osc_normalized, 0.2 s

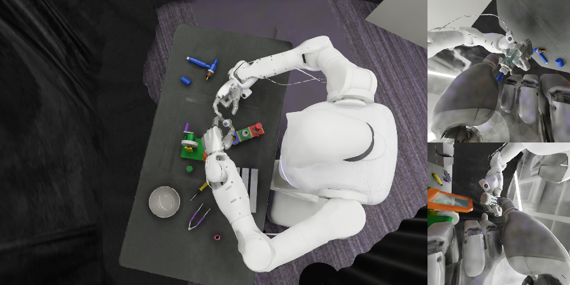R 392 -142 171, -24 97 6, -93 -25 27, 43, tips -54 -63 200, -52 -116 198, -28 -72 101, -7 -73 95, 13 -82 86. L 389 -91 202, -34 -75 -56, 89 -45 5, 26, tips -47 73 194, -46 108 195, -26 75 101, -7 77 96, 12 80 85. Camera 393 244 1402, 3 -20 -98, -99 -14 0

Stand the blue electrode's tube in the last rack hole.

[0.066, -0.080, 0.038, 0.000, 0.000, 0.000, 0.03, 0.000, 0.000, 0.000, 0.000, 0.000, 0.000, 0.000, 0.000, 0.000, 0.000, 0.000, 0.000, 0.000, 0.000, 0.000, -0.037, 0.020, -0.096, 0.105, -0.026, 0.043, 0.75, 0.000, 0.000, 0.000, 0.000, 0.000, 0.000, 0.000, 0.000, 0.000, 0.000, 0.000, 0.000, 0.000, 0.000, 0.000]
